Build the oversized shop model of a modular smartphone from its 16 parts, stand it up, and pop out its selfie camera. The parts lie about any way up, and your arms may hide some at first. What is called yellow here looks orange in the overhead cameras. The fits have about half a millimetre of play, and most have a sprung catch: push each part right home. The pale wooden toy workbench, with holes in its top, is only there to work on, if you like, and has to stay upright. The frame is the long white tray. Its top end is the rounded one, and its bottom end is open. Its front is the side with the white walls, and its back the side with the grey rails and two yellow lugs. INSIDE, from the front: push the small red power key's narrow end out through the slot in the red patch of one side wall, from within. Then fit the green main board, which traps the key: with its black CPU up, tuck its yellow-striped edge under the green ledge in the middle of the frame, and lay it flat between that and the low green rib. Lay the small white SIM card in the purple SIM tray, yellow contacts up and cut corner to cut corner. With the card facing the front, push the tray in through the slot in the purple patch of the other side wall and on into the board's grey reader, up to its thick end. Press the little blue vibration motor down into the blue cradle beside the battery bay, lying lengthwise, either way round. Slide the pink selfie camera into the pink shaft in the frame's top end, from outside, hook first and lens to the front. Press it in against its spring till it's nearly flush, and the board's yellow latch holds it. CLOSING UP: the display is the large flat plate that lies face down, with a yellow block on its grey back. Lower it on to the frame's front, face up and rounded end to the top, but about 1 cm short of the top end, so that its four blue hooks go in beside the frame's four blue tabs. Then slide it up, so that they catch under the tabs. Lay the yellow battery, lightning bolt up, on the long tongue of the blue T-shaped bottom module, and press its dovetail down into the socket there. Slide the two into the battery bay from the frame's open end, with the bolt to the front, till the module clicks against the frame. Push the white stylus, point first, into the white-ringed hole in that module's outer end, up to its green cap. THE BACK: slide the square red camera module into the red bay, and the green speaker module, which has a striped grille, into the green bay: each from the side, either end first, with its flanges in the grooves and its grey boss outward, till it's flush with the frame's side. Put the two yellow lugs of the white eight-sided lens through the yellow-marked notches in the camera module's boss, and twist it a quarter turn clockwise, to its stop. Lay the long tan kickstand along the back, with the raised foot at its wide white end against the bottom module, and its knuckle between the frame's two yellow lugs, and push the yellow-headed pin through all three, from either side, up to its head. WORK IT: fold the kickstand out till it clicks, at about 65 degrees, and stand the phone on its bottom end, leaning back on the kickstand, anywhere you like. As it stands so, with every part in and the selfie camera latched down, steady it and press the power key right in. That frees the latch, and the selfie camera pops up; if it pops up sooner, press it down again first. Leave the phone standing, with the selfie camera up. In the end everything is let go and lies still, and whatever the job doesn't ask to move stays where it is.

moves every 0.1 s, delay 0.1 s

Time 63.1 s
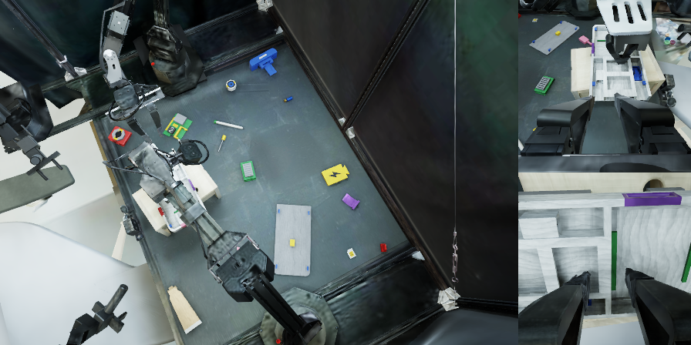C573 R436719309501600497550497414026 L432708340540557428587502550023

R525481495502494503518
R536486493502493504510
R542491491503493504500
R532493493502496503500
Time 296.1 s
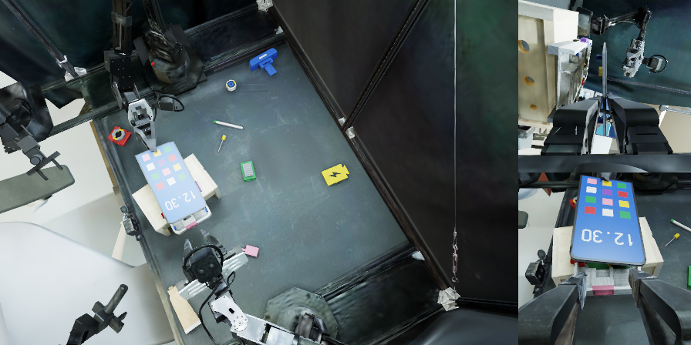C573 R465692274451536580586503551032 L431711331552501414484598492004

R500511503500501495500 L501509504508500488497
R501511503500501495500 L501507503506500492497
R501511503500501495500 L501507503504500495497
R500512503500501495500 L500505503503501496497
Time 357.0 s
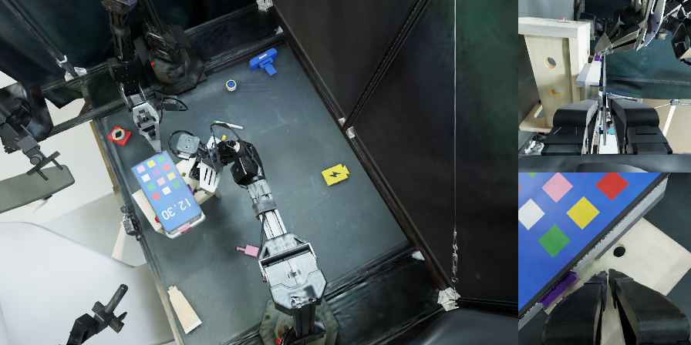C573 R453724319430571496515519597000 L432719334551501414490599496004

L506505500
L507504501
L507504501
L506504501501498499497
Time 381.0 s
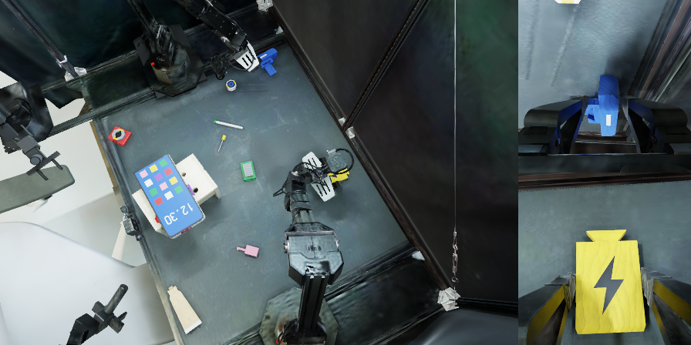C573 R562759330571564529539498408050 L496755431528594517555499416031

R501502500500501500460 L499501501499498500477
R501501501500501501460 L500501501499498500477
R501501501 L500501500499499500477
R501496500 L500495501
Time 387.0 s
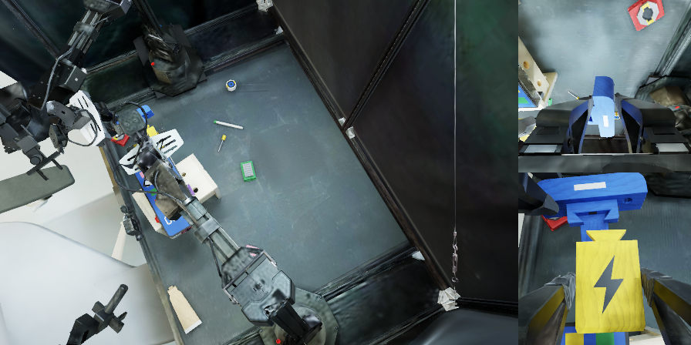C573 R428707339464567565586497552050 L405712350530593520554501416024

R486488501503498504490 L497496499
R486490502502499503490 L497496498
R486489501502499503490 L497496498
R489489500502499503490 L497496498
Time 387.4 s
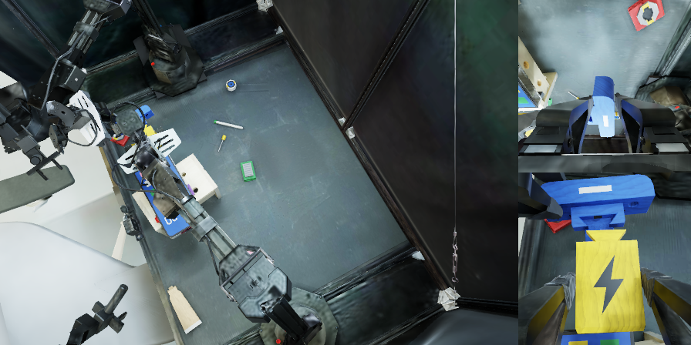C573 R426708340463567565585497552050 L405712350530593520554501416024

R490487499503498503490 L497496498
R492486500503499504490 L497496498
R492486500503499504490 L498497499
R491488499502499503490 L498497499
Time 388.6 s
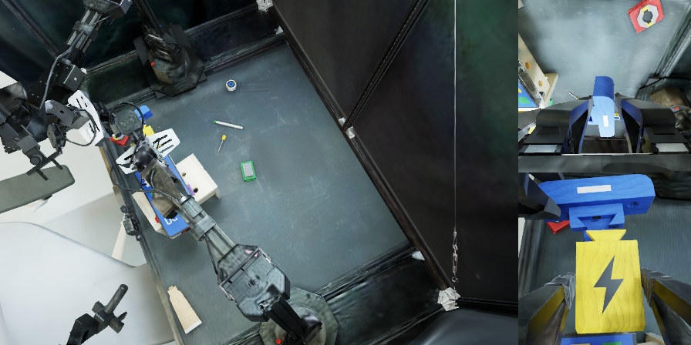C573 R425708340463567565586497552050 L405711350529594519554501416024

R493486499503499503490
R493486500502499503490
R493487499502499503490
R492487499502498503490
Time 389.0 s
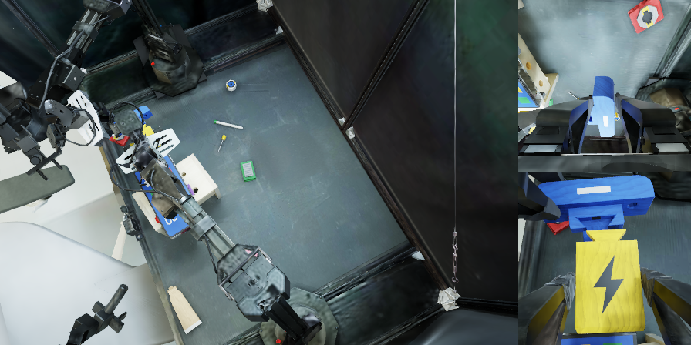C573 R425708340463567565586497552050 L404711350529594519554500416024

R492487499502498503490
R492487499503499503490
R494486500503499503490
R492487499502499503490
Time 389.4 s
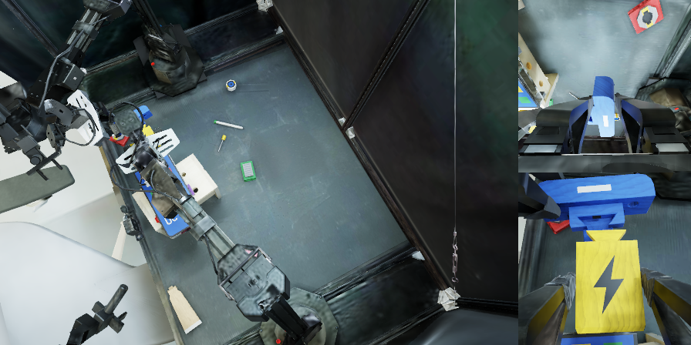C573 R425708340463567565585497552050 L404711350529594519554500416024

R493487499502499503490
R492488498502498503490
R492487499502498504490
R492487499502499503490 L501501501
R493487499502499503490 L501501501499501499490
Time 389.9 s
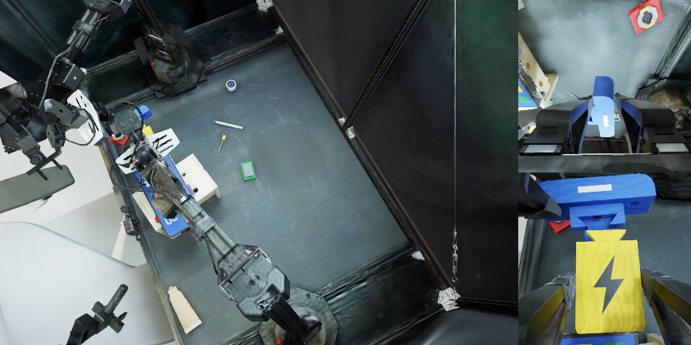C573 R425708340463567565585497552050 L404711350529594519554500416024

R494487500502499503490 L503502500498502498490
R493486499503499503490 L504504501498502497490
R493486500503499503490 L505506503499503496490
R493487500503499503490 L506506502498503496490
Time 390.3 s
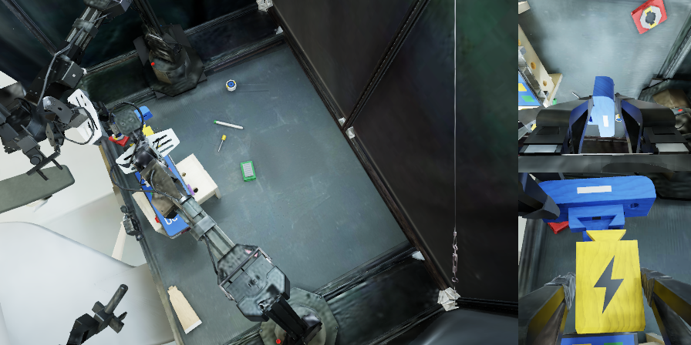C573 R425708340463567565585497552050 L405711349531594515553497415024

R492488498502499503490 L505506502498503496490
R493488499502499503490 L505506502498503497490
R493487499502499504490 L506506502499502497490
R492487498502498504490 L506506501499502497490
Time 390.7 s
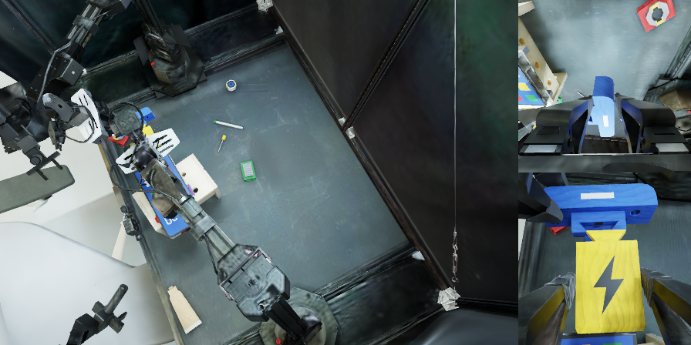C573 R425708340463566565585496552050 L406712349534593511550492414024

R493487499502499503490 L508504500500501497490
R493487499502499503490 L507503498
R493487499502499503490 L507502498
R494488499502499503490 L506502498
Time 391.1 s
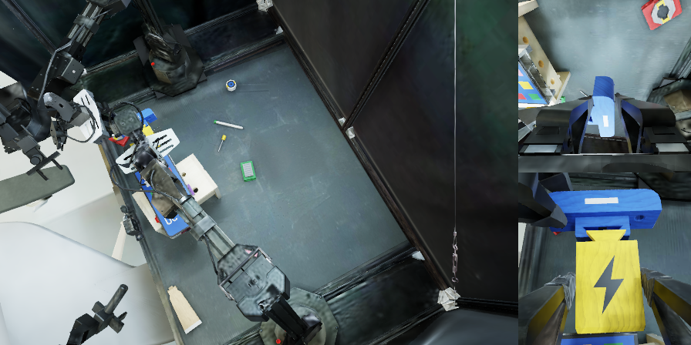C573 R425708340463566565585497552050 L407712349536593509548490413024

R493487499502499503490 L505503498
R492487499502498503490 L505504499
R493488499502498503490 L505503499
R494488500502499503490 L505503499
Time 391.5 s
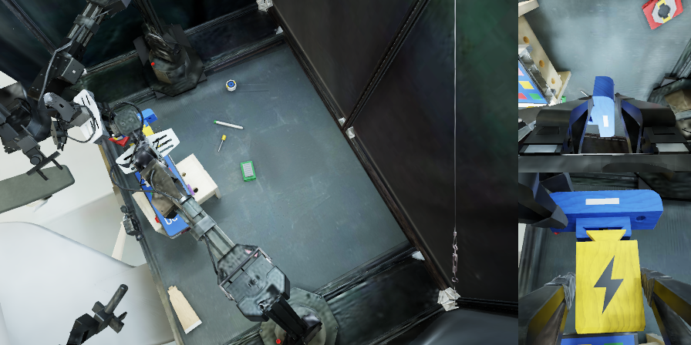C573 R425708340463567565585497552050 L407712348536593509548490413024

R493487499502499503490 L505503499
R494486500503499503490 L505503499
R493487499503499503490 L505503499
R493487499502499503490 L504503499
R493487499502499503490 L505503499
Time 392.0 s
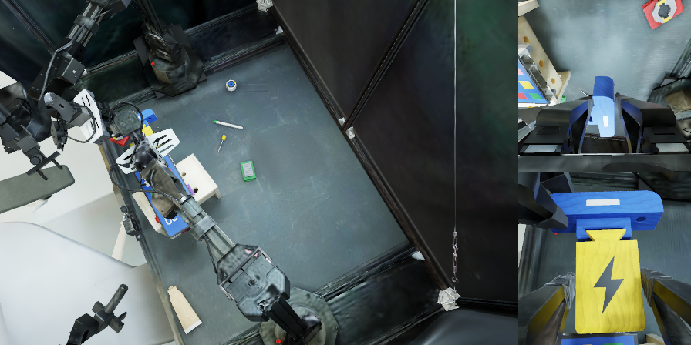C573 R425708340463566565585497552050 L407712348536593509548490413024

R493488499502499503490 L504503499
R494487499502499503490 L505504499
R493487499502499503490 L505503499
R493488499502499503490 L504503499
R494488499502499503490 L504503499
R492488499502499503490 L505503499
R494487499502499503490 L504503499
R493488499502499503490 L504503499
R493488499502499503490 L505503499
R492487499502499503490 L504503499
R493488499502499503490 L504503499
R493488499502499503490 L504503499
R493487500502499503490 L505503499
R493487499502499503490 L505503499
R493487500502499503490 L504503500
R492487499502499504490 L502503500
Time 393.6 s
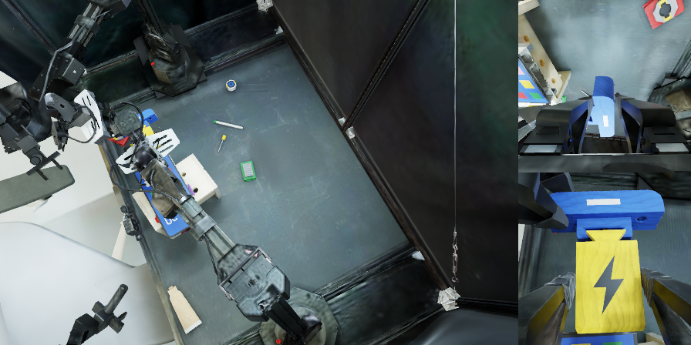C573 R425708340463567565585497552050 L407712348536593509548490413024

R493487500503499503490 L502503500
R493487500503499503490 L503503500
R492486499502498504490 L502503500
R493487499502499504490 L502503500
R493487500502499503490 L503503500
R494487500503499503490 L503503500
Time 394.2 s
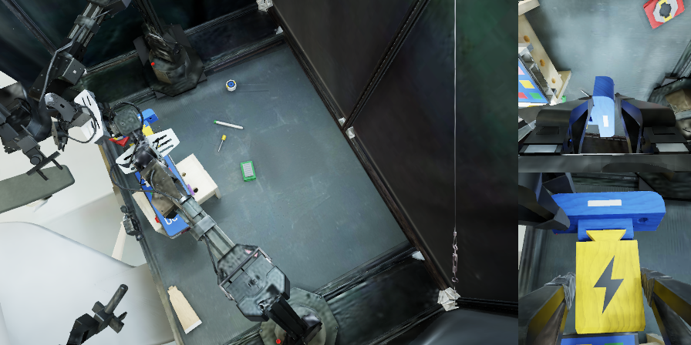C573 R425708340463567565585497552050 L407712348536593509548490413024

R494487500502499503490 L502503500
R494487500502499503490 L503503499
R493487499502499503490 L503502499
R494487500502499503490 L504502498
R493487499503499503490 L505502497
R493487500503499503490 L504501496
R493487499502499503490 L504500495
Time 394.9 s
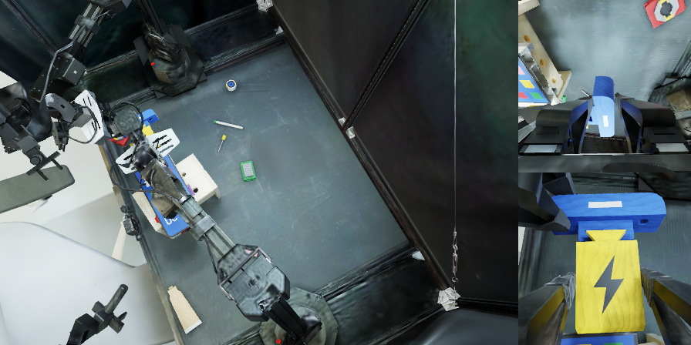C573 R425708340463567565585497552050 L408712348536593509548490413024

R493488498502499503490 L504501496502500499490
R492488499502498503490 L504502497
R492488498502498503490 L503502498
R493486499502499503490 L502502499
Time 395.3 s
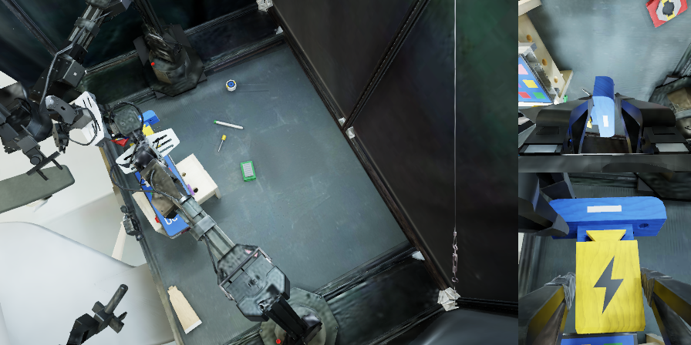C573 R425708340463567565585497552050 L408712347536593510548490413024

R493487499502499503490 L502502499
R494486500503499503490 L503501499
R492487499503499503490 L502501499
R492487499502498503490 L503501499
R493487499502499503490 L502502499
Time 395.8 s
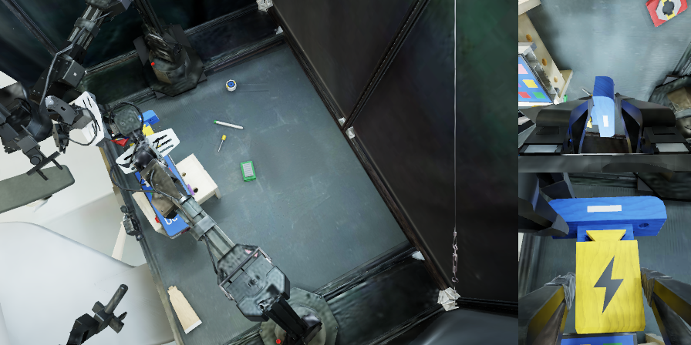C573 R425708340463567565585497552050 L408712347537593510548491413024

R493487499502499503490 L502502499
R493486500503499503490 L502501498
R493487500502499503490 L501502499
R493486500503499503490 L501502499
R493487500502499504490 L502502499
R493487499502499504490 L501502499
R493486499503499503490 L502502499
R492487499503498503490 L501502499
R493486500502499504490 L502502499
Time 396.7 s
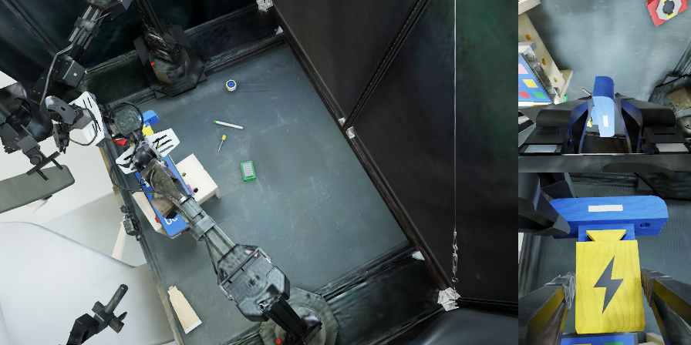C573 R425708340463567565585497552050 L409712347537592510548491413024

R493487499502499504490 L502501499
R494488500502499503490 L501502499
R493487500503498503490 L502502498
R493487500503499503490 L502501498
R493487500502499503490 L501501498
R494487500502499503490 L501499499
R494487500502499503490 L501498499
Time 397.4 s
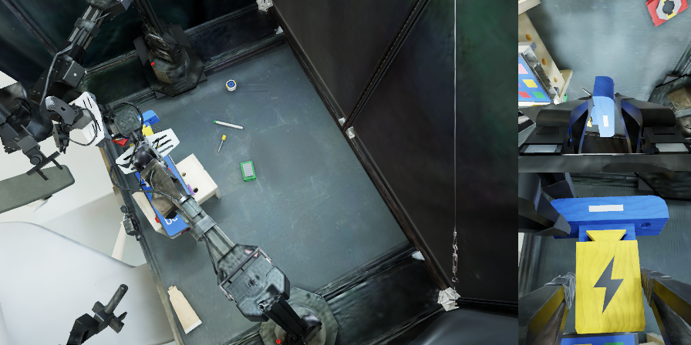C573 R425708340463567565585497552050 L409711347537592510548491413024

R494488500502499503490 L501497499
R493488499502499503490 L501497499
R493486500503499504490 L501496499500500501490
R493486500503499503490 L501496499
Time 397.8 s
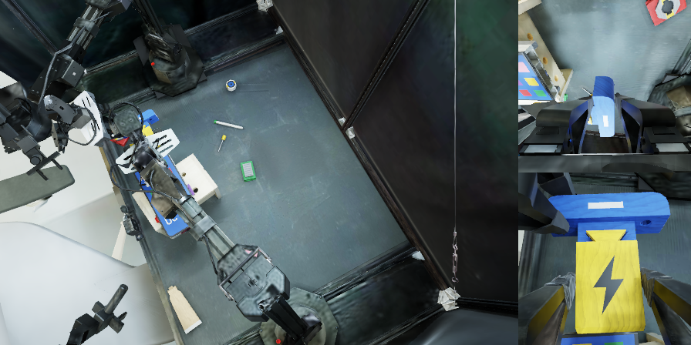C573 R425708340463567565585497552050 L408710347537592511548491413024

R494487500502499503490 L501497499
R494488499502499503490 L502497498
R494488500502499503490 L502498498
R494489500502499503490 L502499498
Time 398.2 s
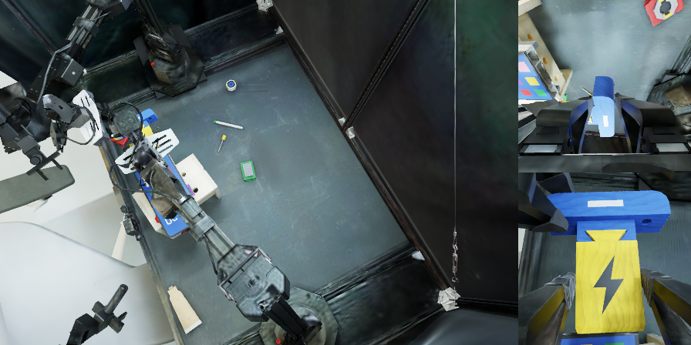C573 R425708340463566565585497552050 L408710347536593511548492413024

R494488500502499503490 L502500499
R494488500502499503490 L502499499
R494488500502499503490 L502499499
R494487500502499503490 L502500499
R494488500502499503490 L502500499
R495487500502499503490 L502500499
R495487501502499503490 L502500499
R494487500503499503490 L502500499
R494487500503499503490 L503500499
R495487501502499503490 L502500499
R494487500502499503490 L502500499
R494486500503499503490 L502500499
R494487500503499503490 L502500499
R495487501502499503490
R493487500502499503490
R494487500502499503490 L502500499
R494488500502499503490 L502501500
R494488500503499503514 L502501499
R493487500503499503511
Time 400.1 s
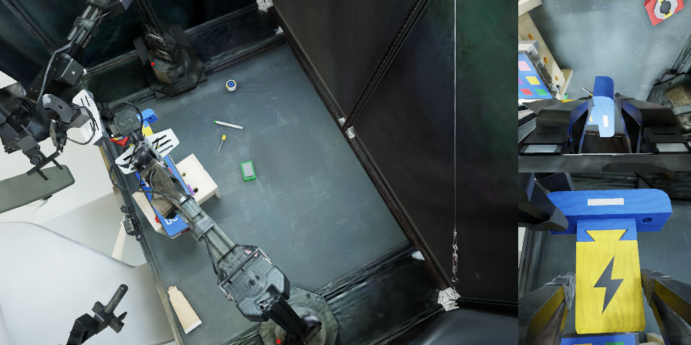C573 R425708340463567565585497552050 L408709347536593511548492413024

R494487500502499504509 L502501499
R494488499502499503500
R494489499502499503500
R495487500502499503500
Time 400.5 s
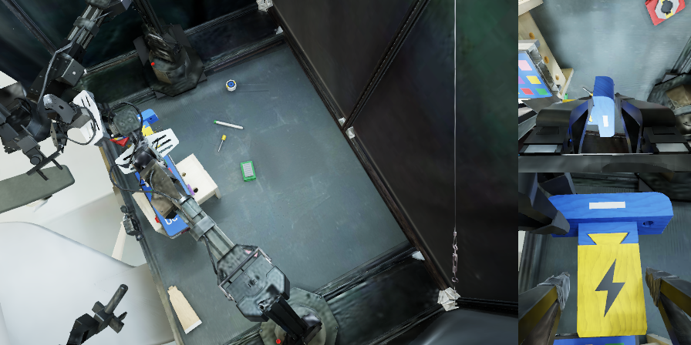C573 R425708340463566565585497552059 L409709347536593511548491413024

R495488500502499503500
R496488495502499503500
R499487491503499504500
R502486481504499504500 L499502501
R504480473506498505500 L499505502
R505482470506498506500 L498510503
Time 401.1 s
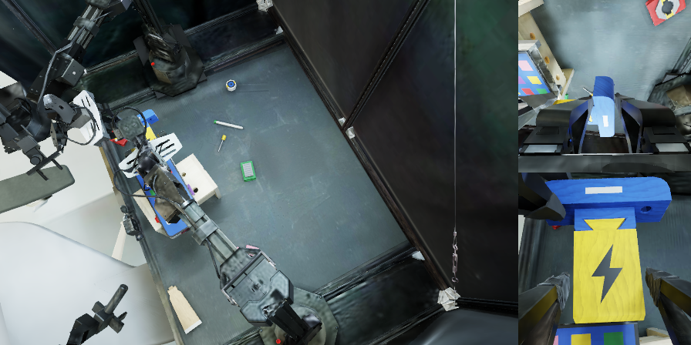C573 R427709337463566566586497551059 L409709346536593510548491413024

R504486470506498506500 L497514504
R504492470506498506500 L491517505
R504494472506498505500 L488519505500499501490
R500493480505498504500 L488515504
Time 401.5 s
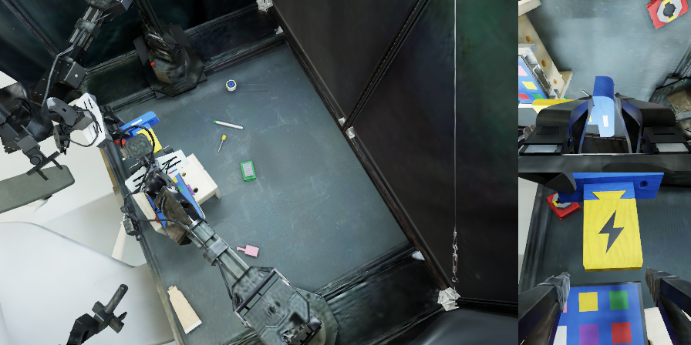C573 R431710327461561568586498551059 L408713347536593510549491413024

R498492486505498503500 L488515504
R497492489504498503500 L487515503
R497491490503498503500 L488516503502500501490
R495490492502498503500 L491511504
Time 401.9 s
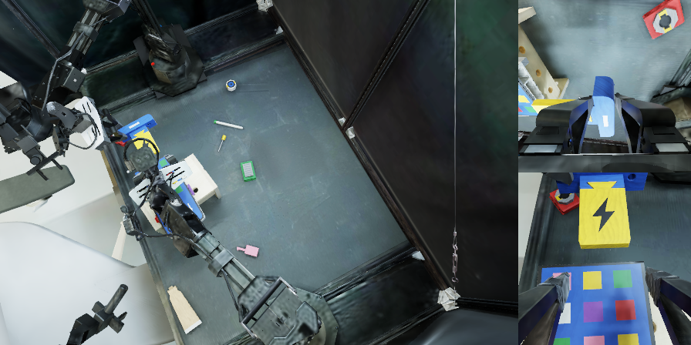C573 R432711323460559570586498551059 L404718347535593510550491414024

R494489495502498503500 L493509501
R494489496502498503500 L494509500
R495490497501498503500 L494509499
R494490496501498503500 L494507500
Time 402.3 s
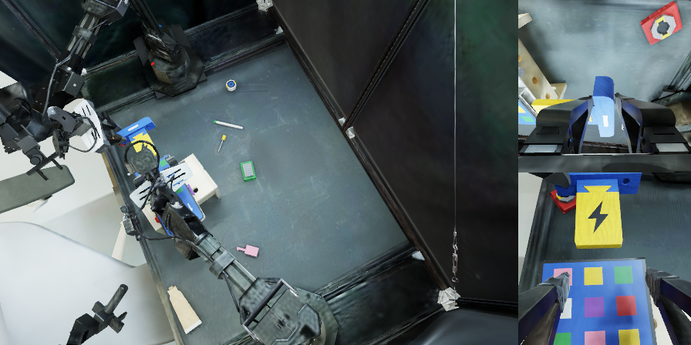C573 R432711322459558570585498552059 L403721346534593511550492414024

R495490497501499503500 L496505498
R495489497502499502500 L497504496
R495489497502499502500 L498503496
R495489498502499503500 L498501496
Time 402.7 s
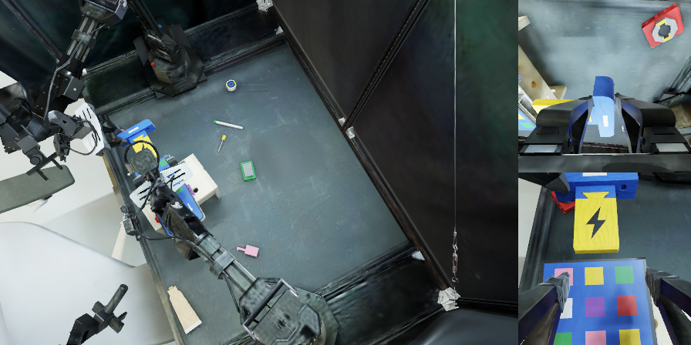C573 R432711322459558570585497552059 L403723346534593512550493413024

R495490497501499503500 L498500497
R494489496501498503500 L499499497
R495489497501498503500
R495489497501499503500
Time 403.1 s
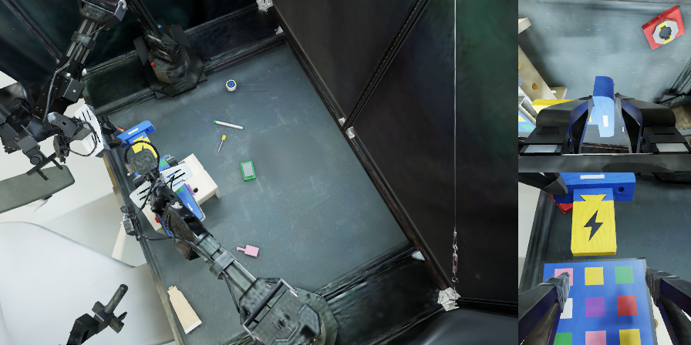C573 R432711322459558570586498552059 L402723345534593512549493413024

R495490498501499503500
R495489498502499502500 L498499499
R495489497502499502500
R495490498502499502500
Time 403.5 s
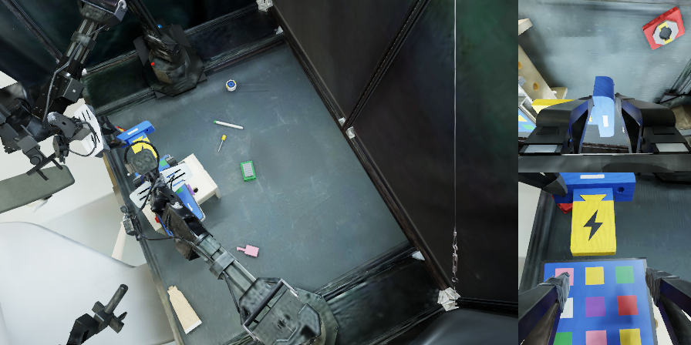C573 R432711322459558570585498552059 L402723345534593511549493413024

R494488497501498503500
R494489497501498503500
R495489497501499503500
R495489498502499503500
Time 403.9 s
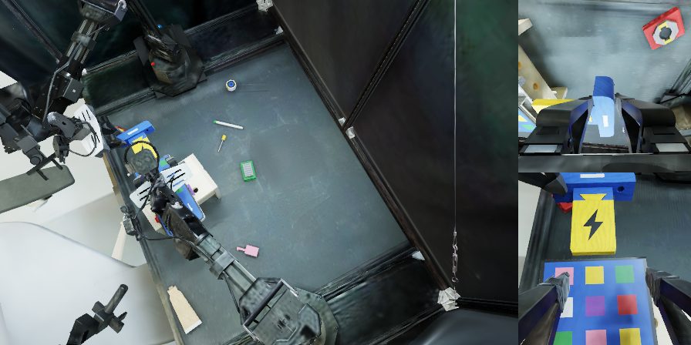C573 R432711322459558570585498552059 L402723345534593511549493413024

R495489498502499503500
R494489498501499503500
R495490498501499503500
R495489497501499503500
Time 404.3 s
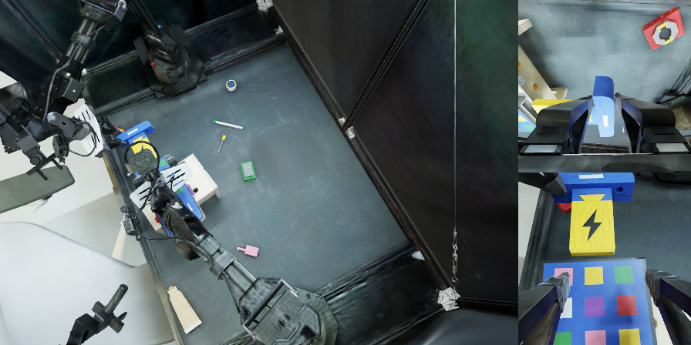C573 R432711322459558570586498552059 L402723345534593511550493413024

R495489498502499503500
R494489498502498503500
R494489497501498502500
R495490497
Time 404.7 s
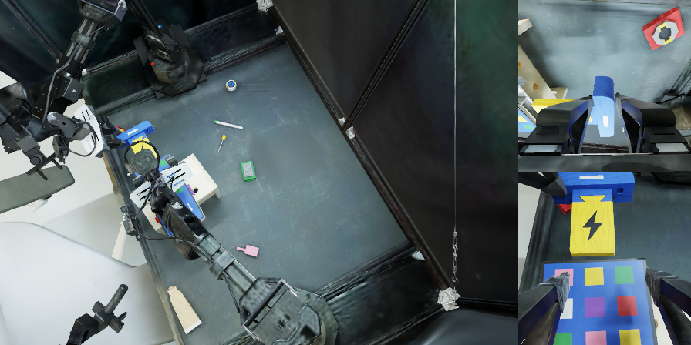C573 R432711322459558570585498552059 L402723345534593511550493413024

R495489498501499503500
R495488499502499503500
R495488499502499503500
R494488498502499503500 L500499499
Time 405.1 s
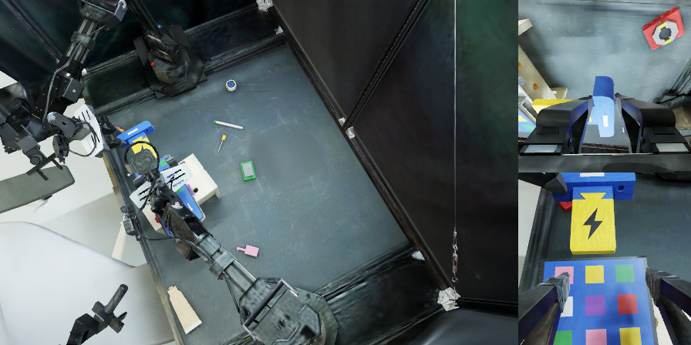C573 R432711322459558570585498552059 L402723345534593511550493413024

R494488498502499503500 L501500499500499501490
R494488498502499503500 L501500498
R494489498501498503500 L502499497500499501490
R494489497501498503500 L503499497500499502490
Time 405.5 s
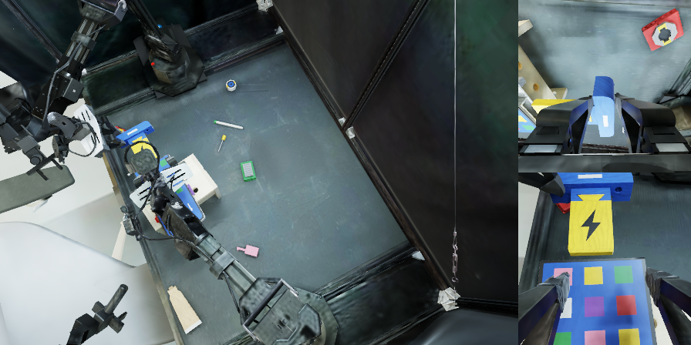C573 R432711322459558570586497552059 L402723344533594511550493414024

R495489497501499503500 L503499496
R494489498502499503500 L503500496500499502490
R495488498502499503500 L503500496
R494488498502499503500 L503499497
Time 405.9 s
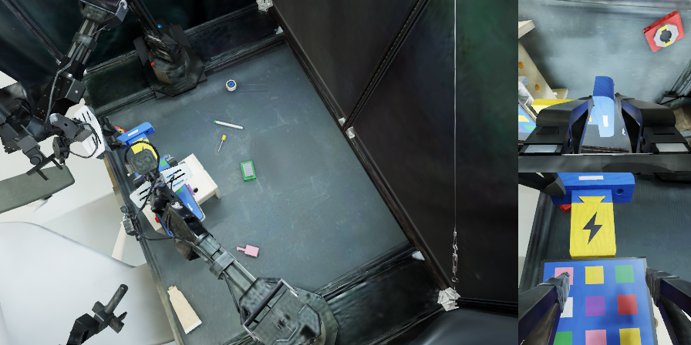C573 R432711322459558570585498552059 L403723343531594512551494414024

R495489497501499503500 L502499497500499501490
R494489497501498503500 L501500498
R494488498502498503500
R495489498502499503500
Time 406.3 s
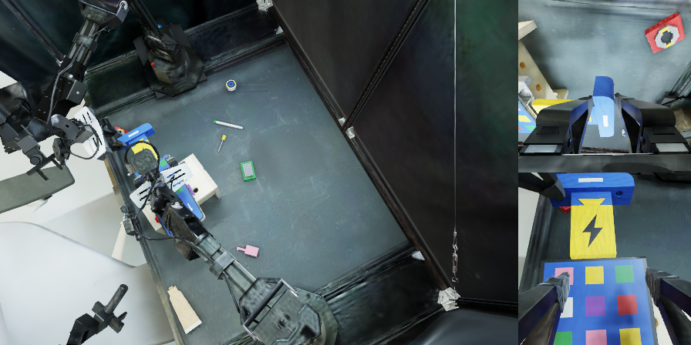C573 R432711322459558570585498552059 L403723343530595512552494415024

R495488498502499502500
R495489498501499502500
R495490497501499503500
R494488497502498503500
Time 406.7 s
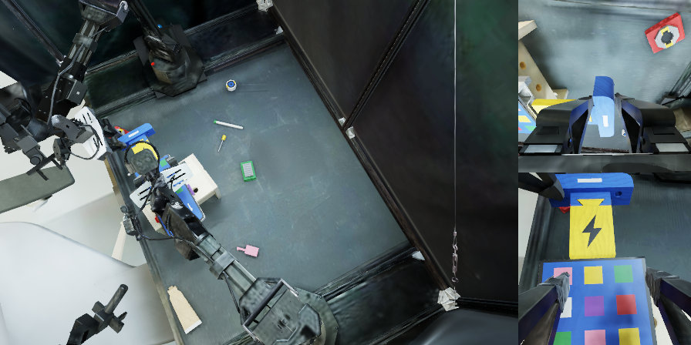C573 R432711322459558570586498552059 L403723342530595512552494415024

R494488497502498503500
R495488497502498503500
R495488498502499503500
R495489498
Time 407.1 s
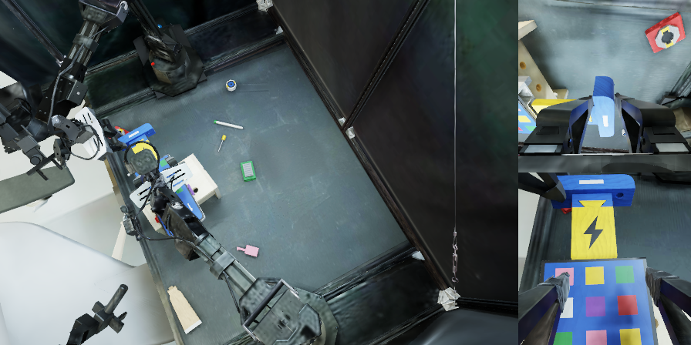C573 R432711322459558570585498552059 L403723342530595512552494415024

R495490498
R495491497
R495491497
R494489497501498503500
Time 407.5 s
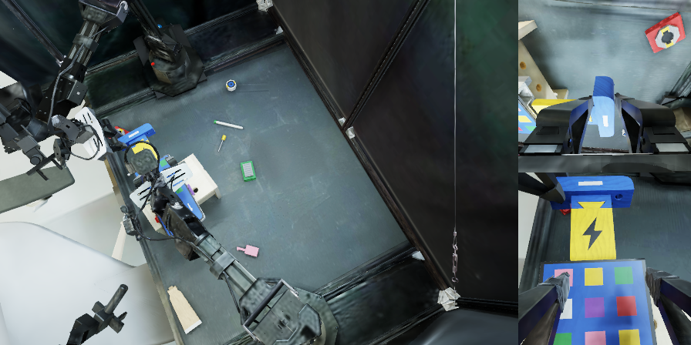C573 R432711322459558571586498552059 L403723342530595512552494415024

R495490497
R495489497
R495490498
R495490498
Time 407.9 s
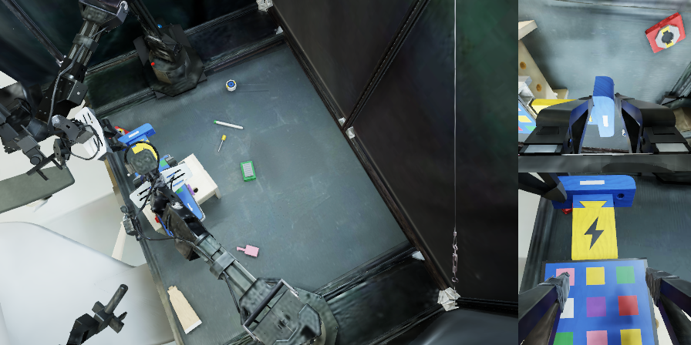C573 R432711322458558570585498552059 L403723342530595512552494415024

R496490498
R496491498
R496490498
R495490498
R496491498
R496490499
R496490498
R496489498
R495490498
R496489498
R496490498
R496489498
R496490498
R496490498
R496490498 L500499500
R496490498 L500500500
R496489498 L501500498
R496490498 L503500497500501499490
R496491498 L503500496
R496492498 L503500496
R496493498 L504500495
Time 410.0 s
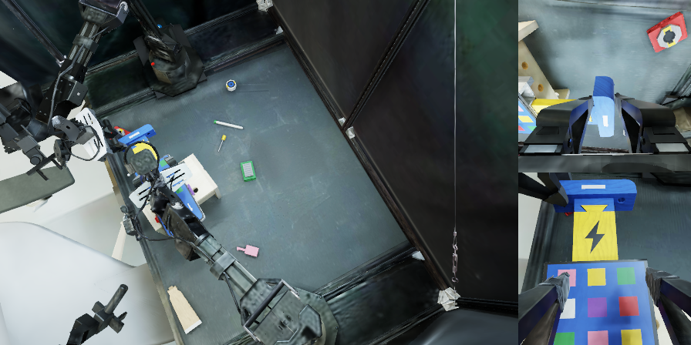C573 R432710322458557570585498552059 L404723342530595512551494414024

R496492499 L504500495
R496493498 L505500494
R497494499 L505500494
R497493499 L505499494
